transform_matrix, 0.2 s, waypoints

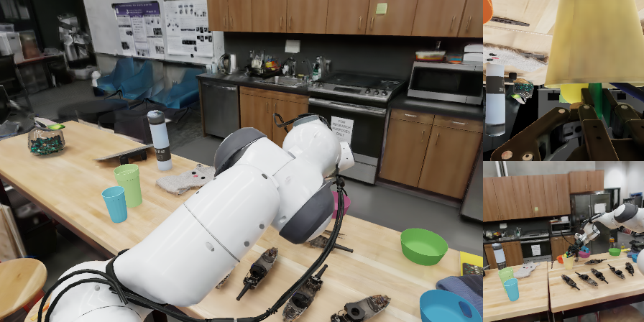R 680 176 133, -24 87 -43, -96 -26 1, 15. Camera -125 -305 676, 76 48 -43, 52 -85 -4
matrix: 0.109 -0.965 -0.239 0.680 -0.421 -0.262 0.868 0.176 -0.901 0.006 -0.435 0.133; gripper: 0.015

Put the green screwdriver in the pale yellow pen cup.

matrix: 0.119 -0.967 -0.227 0.680 -0.462 -0.256 0.849 0.177 -0.879 0.004 -0.477 0.123; gripper: 0.000
